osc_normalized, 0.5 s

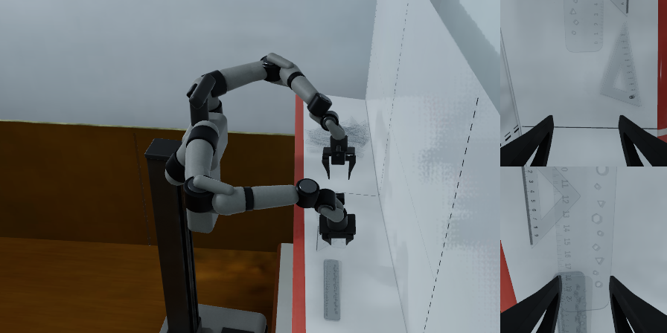R 516 -273 71, 11 24 -96, 99 5 12, 43. L 498 -5 120, 10 -26 -96, -99 -3 -10, 61. Base. Camera 489 -1515 1170, -16 81 -56, 98 19 0

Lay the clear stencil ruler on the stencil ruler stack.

[0.002, -0.364, -0.057, -0.001, 0.003, -0.020, 0.17, -0.027, 0.101, 0.098, 0.002, -0.007, 0.013, -0.38, 0.000, 0.000, 0.000]
